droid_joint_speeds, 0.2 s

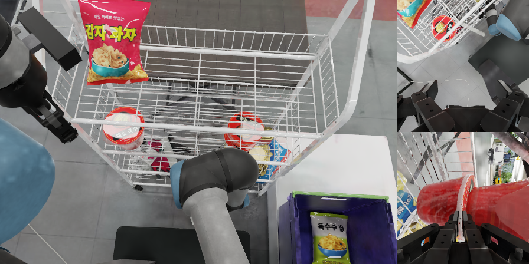R joints -158 25 72 -245 -138 -66, 517 -96 -391, 81 -48 -35, 30 -17 94, 5. L joints -203 -116 116 -88 -89 18, 328 260 312, -2 3 -100, -66 -75 -1, 85. Camera 149 7 756, 36 3 -93, 7 -100 0

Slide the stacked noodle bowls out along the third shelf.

[0.32, -0.01, 0.06, 0.15, -0.27, 0.29, 1.00, 0.00, 0.00, 0.00, 0.00, 0.00, 0.00, 0.00]
